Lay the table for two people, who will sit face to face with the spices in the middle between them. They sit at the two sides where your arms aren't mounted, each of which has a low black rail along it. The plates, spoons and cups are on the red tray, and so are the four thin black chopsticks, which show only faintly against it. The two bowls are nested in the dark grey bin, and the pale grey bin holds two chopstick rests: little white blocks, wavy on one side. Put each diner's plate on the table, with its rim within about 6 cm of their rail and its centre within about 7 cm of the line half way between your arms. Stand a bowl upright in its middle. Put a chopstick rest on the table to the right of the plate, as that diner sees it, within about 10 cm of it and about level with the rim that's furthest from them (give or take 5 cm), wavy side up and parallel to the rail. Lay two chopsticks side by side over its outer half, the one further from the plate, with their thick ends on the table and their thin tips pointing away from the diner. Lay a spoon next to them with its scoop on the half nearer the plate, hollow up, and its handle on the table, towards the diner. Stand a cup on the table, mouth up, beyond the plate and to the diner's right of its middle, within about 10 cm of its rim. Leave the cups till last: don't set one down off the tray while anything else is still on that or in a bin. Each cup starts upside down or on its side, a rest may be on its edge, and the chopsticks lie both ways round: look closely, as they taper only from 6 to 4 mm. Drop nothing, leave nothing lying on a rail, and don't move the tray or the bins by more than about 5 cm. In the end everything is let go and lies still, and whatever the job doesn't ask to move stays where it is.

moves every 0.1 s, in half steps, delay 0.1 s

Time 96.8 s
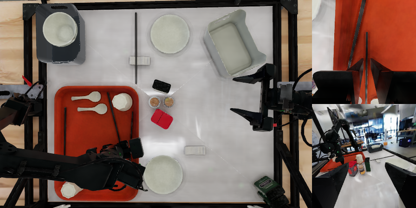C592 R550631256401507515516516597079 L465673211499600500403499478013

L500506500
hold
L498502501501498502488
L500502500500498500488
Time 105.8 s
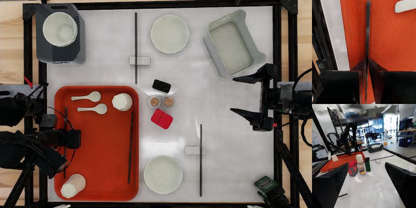C592 R550631256401507515516516597079 L412674222500600500600500497004

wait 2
L501494502
L500488500
L501470502
L500456504
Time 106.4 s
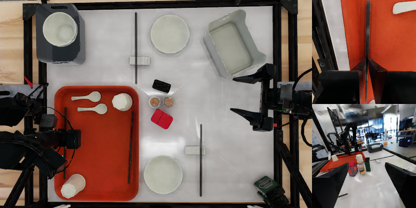C592 R550631256401507515516516597079 L412672222501600499600499497004

L507430515501500497497
L514410522501498494497
L531410545501498490497
L544420562500500488497
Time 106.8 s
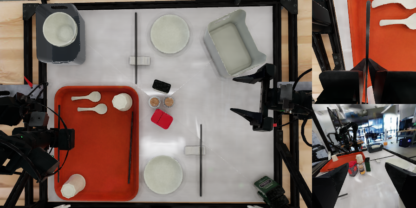C592 R550631256401507515516516597079 L414657225503600500600497498004

L563452588499500484497
L574476602500500481497
L581496612502500480497
L583502613501500478497
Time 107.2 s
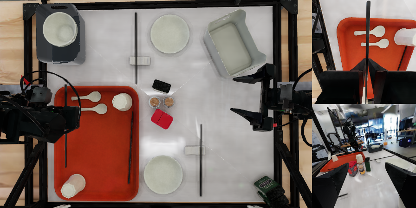C592 R550631256401507515516516597079 L427649243514599499599486499004

L582506614501500478497
L583506613501500478497
L583506613501500478497
L583506613498500478497
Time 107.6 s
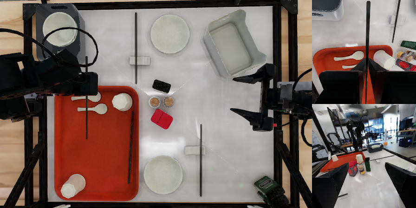C592 R550631256401507515516516597079 L444650266529596499596471500004

L584504615498500478497
L584504615499500479497
L581514610499500479497
L579524606499500479497
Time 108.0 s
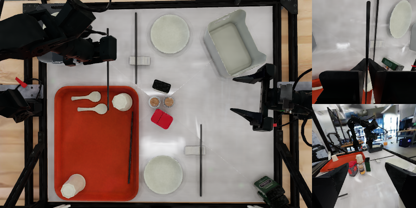C592 R550631256401507515516516597079 L461652289543590498591457501004

L572548594498500482497
L564562583499500484497
L545568559500500488497
L530564540500500493497
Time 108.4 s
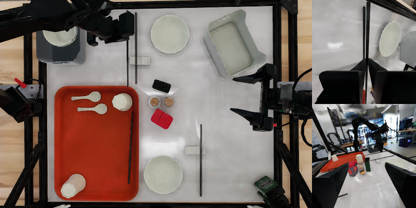C592 R550631256401507515516516597079 L474662306553585497585447502004

L515550519
L505534508
L501522502
L500516500
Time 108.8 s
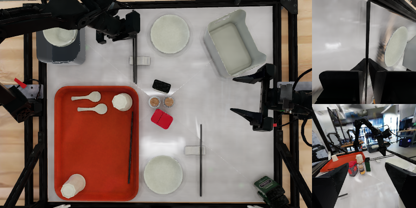C592 R550631256401507515516516597079 L477671310555584497584445503004

L500508500
hold
hold
hold
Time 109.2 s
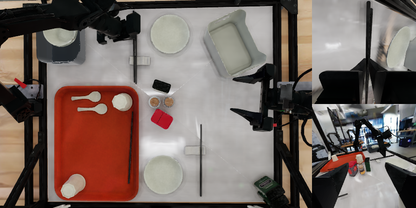C592 R550631256401507515516516597079 L477673310555584497584445503004

L500500500500500500514
L500500500500500500509
L497496499500500500506
L493492500
L486480492
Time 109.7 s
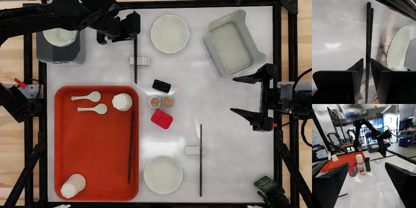C592 R550631256401507515516516597079 L477672310555584497584445503013

L481468488500502500500
L482460460499504506500
L484458437498504511500
L491458404494504516500
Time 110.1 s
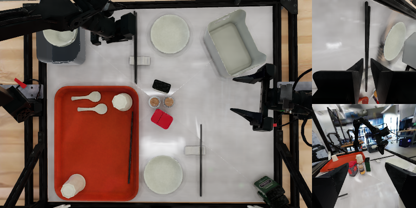C592 R550631256401507515516516597079 L474666305553585495585447501013

L497462386493504519500
L500462372494504520500
L498462373494504520500
L498464373494504520500
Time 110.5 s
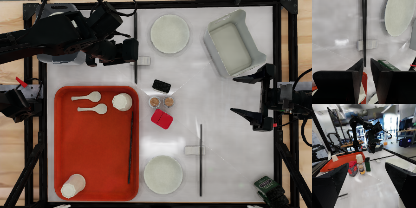C592 R550631256401507515516516597079 L473658282541591490591459500013

L498466373492504521500
L500474372492504521500
L499482371492504521500
L499500371492504521500
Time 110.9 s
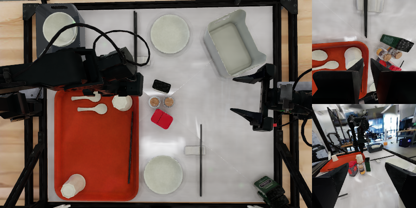C592 R550631256401507515516516597079 L473652256526595484596473499013

L500514372494506520500
L501528374494506520500
L501534374492504521500
L498536385493504519500
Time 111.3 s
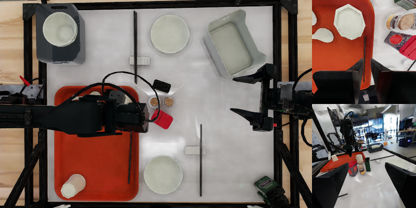C592 R550631256401507515516516597079 L473655231511597480599488495013

L499534397494504516500
L500524429495502510500
L503516453495502508500
L503506479
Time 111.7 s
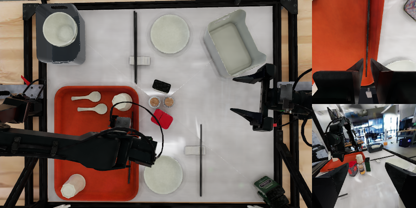C592 R550631256401507515516516597079 L472661213501597476600498494013

L500502493
hold
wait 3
L499508498
L501518497
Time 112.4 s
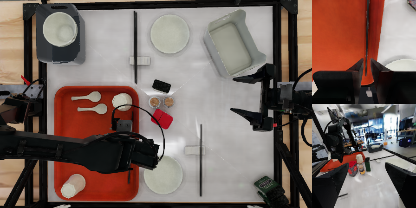C592 R550631256401507515516516597079 L472662212499597475600499493013

L501534494502498499500
L500546493
L500546496
L501540497
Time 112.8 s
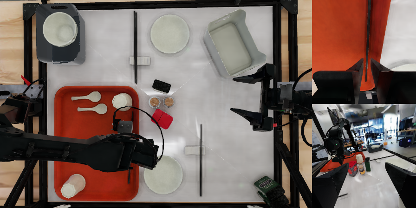C592 R550631256401507515516516597079 L472669210500597476600499494013

L502528499
L500518500
L500508500
hold
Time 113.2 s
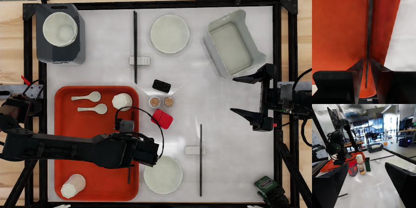C592 R550631256401507515516516597079 L472673210500597476600499494013

L500502500501500502487
L500502500501500502487
hold
hold
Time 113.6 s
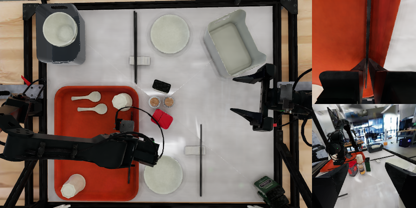C592 R550631256401507515516516597079 L472673210499597476600499494004

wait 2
L499494498
L500488500
L506470498499500498497
L511454495
L533432493498500489497
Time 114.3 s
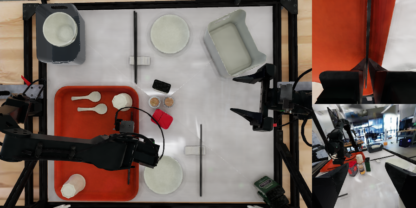C592 R550631256401507515516516597079 L473670210500597476600499494004

L554420492499498484497
L585416484501498476497
L604420481501498471497
L621446478499498465497
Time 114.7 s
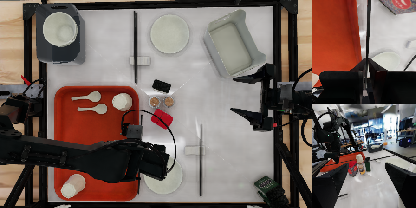C592 R550631256401507515516516597079 L486655208512596476599486495004

L627470476500496462497
L630508477501496464497
L630528477501496464497
L621548478500498467497
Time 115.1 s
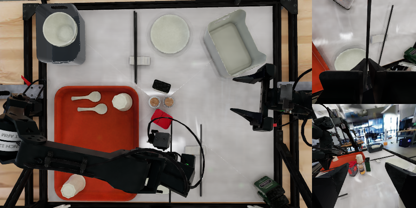C592 R550631256401507515516516597079 L512653203536590477592462497004

L615558479501498468497
L586556483502498477497
L564552488502498485497
L533536493500498493497
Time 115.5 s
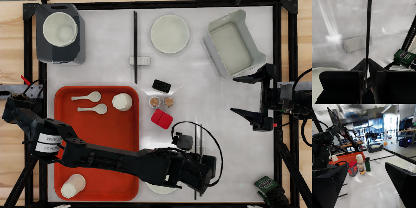C592 R550631256401507515516516597079 L532665200553582479584446497004

L512530497
L502518499501500502497
L502512499
hold
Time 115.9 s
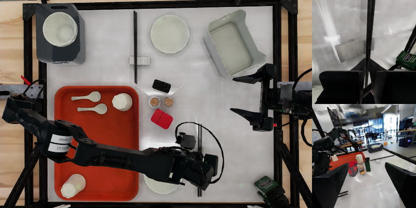C592 R550631256401507515516516597079 L535671199554582479583444497004

hold
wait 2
L497500499499500503514
L498496501498500501509
L496494500500500500506
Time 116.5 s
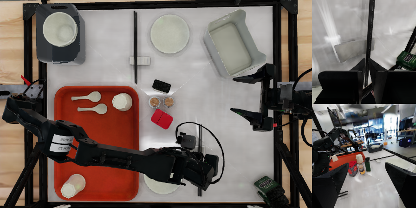C592 R550631256401507515516516597079 L535672199553582480584445497009

L495490503
L482476509501502502500
L470464512504506502500
L442460525512514504500
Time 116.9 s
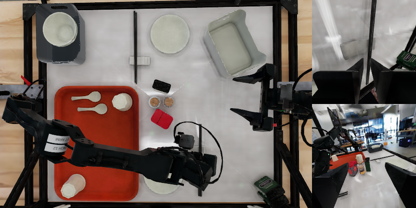C592 R550631256401507515516516597079 L532669200552583480584446496013

L422460533518522505500
L400470547526534507511
L388476554530542510511
L380484557531546511508
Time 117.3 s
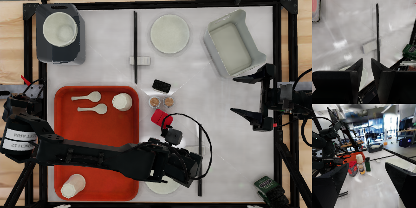C592 R550631256401507515516516597079 L516662208545587482584452474019

L380486557531548511500
L377488556529550512500
L377490556527550513500
L377492556526550514500
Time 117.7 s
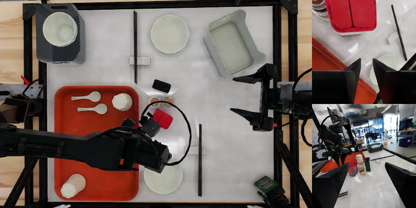C592 R550631256401507515516516597079 L491658219532594487572467439023

L378496558524550516500
L378500558521552515500
L375504558520554516500
L375506558518554517500
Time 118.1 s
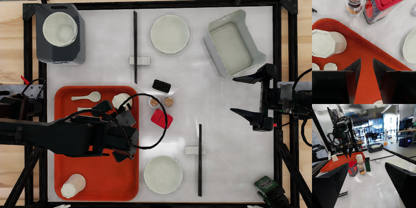C592 R550631256401507515516516597079 L467657231518598492547484413023

L377508559516552518500
L389508553513548518500
L400508547512544516500
L429506533506532510500
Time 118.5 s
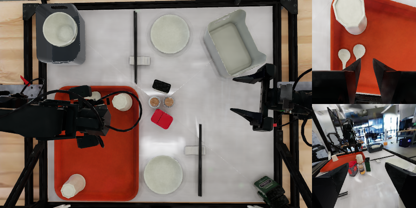C592 R550631256401507515516516597079 L443659242504600498515497401023

L453504523504520507500
L480500510502508503500
L494500502
hold
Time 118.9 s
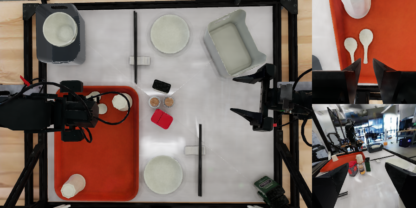C592 R550631256401507515516516597079 L435659246499600500502500400023

hold
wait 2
L500508500
L501518502499502498500
L502538503
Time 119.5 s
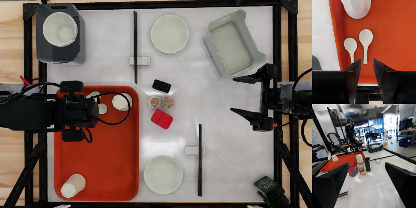C592 R550631256401507515516516597079 L435660246499600500502500400023

L504552502
L503552501
L501544502499500498500
L500530500
